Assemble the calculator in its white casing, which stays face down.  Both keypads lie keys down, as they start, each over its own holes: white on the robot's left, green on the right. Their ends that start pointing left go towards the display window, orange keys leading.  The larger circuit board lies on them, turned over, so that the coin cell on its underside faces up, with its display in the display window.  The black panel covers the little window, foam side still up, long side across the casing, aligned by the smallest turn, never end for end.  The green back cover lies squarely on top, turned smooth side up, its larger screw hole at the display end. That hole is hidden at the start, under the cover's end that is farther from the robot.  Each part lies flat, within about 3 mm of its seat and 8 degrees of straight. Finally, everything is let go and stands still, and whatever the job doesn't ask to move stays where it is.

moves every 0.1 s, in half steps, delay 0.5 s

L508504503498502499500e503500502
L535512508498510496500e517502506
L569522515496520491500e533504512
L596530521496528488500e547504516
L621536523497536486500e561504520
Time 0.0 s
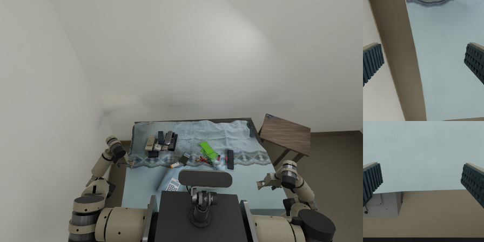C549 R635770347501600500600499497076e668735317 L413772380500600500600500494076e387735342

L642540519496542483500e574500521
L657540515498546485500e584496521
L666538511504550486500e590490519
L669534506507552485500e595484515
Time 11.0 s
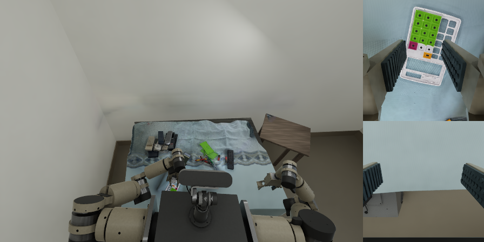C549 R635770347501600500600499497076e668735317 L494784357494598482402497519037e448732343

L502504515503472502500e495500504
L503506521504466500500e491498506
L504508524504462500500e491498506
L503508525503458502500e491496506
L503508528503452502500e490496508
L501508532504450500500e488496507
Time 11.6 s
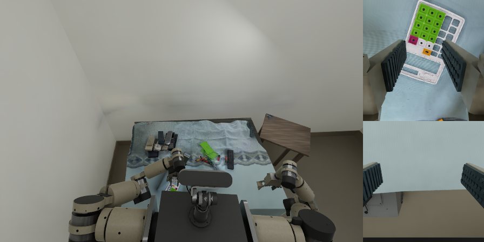C549 R635770347501600500600499497076e668735317 L494785358495598483400497508037e447732344

L502508534506448502500e488498507
L501508536503444502500e490494508
L500508538503444499500e487494509
L499508542504442500500e487496509
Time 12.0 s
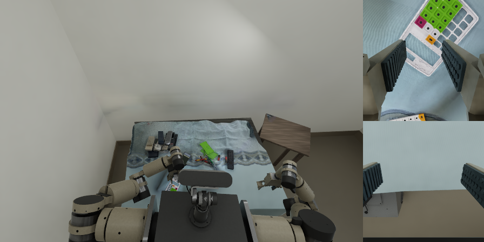C549 R635770347501600500600499497076e668735317 L495786363499599485403496478037e445731345

L497506541503442499500e490494508
L497504541504444498500e487496509
L496506543503444499500e487494509
L495506542501444498500e488494507
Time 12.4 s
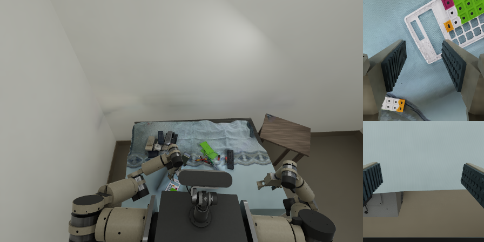C549 R635770347501600500600499497076e668735317 L496788372505599489424497435037e442730347

L495502542502446497500e487496506
L494502539500450496500e487496506
L495502537500454496500e487496506
L493500536502456497500e490496505
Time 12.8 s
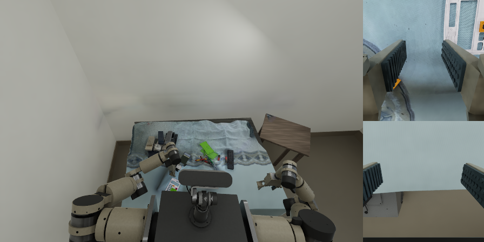C549 R635770347501600500600499497076e668735317 L496790381509599495461499408037e439729348

L494500532500460496500e490498505
L494500527500466496500e491498504
L494500525502472497500e491498504
L495500518499478497500e493498503
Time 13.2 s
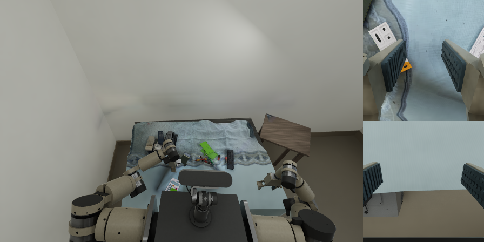C549 R635770347501600500600499497076e668735317 L495791390513599500501500400037e437728350

L496500514499484497500e497498501
L499500509501492498500e497500501
Le500500500
hold
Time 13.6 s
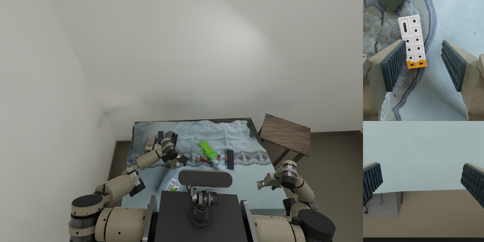C549 R635770347501600500600499497076e668735317 L494791396515599505530501405037e435727351

hold
hold
hold
L500506500500498500500
